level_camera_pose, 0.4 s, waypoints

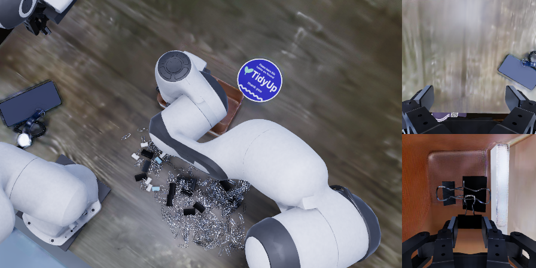R -54 1195 285, 0 100 0, 87 0 -49, 29. L -311 924 423, -3 100 0, -56 -2 -83, 85. Camera 1252, 0 99 17, 100 0 0
R487799321500600500587500451029 L422731356497600500444498417085

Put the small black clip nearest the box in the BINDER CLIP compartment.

R487799321500600500587500451005
